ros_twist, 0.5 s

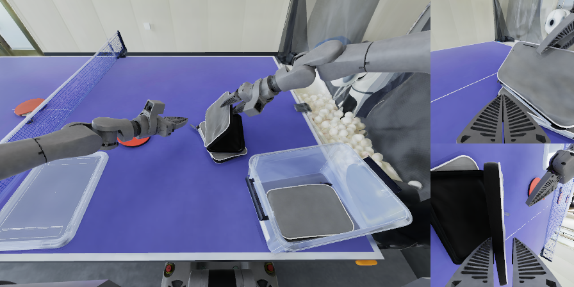R 665 -29 180, 39 60 -70, 10 72 68, 39. L 644 155 130, 68 -57 -46, -64 -76 0, 0. Base. Head 0 48. Camera 50 25 650, 66 -1 -75, -1 -100 0

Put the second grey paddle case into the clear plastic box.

right_twist: {linear: {x: 0.004, y: 0.004, z: -0.002}, angular: {x: -0.05, y: -0.05, z: 0.09}}
right_gripper: {position: 0.000}
left_twist: {linear: {x: 0.001, y: 0.001, z: 0.000}, angular: {x: 0.00, y: 0.00, z: 0.00}}
left_gripper: {position: 0.000}
cmd_vel: {linear: {x: 0.000, y: 0.000}, angular: {z: 0.000}}
head: {pan: 0.00, tilt: 0.00}
